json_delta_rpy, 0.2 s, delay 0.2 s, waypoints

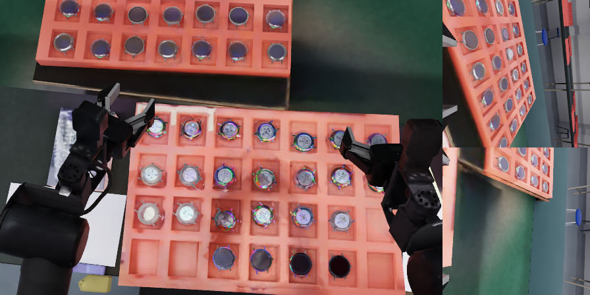R 463 -232 193, 82 10 -56, 12 -99 0, 107. L 483 217 166, 89 -27 -37, -31 -95 -5, 66. Camera 212 23 948, 24 2 -97, 10 -99 0

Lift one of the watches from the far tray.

{"left": {"position": {"x": 49.9, "y": -10.2, "z": 0.0}, "rotation": {"roll": 5.5, "pitch": 8.1, "yaw": -15.4}, "grip": 0.45}}
